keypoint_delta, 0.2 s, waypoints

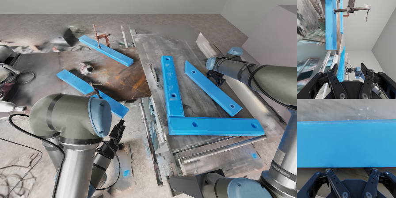R 600 701 646, 0 100 -1, -56 1 83, 88. L -79 604 226, 37 1 93, 1 -100 1, 80. Camera 705, 8 84 54, 100 -9 0

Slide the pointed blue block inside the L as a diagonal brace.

R476497491502501502498500499 L499500501501495499501504499
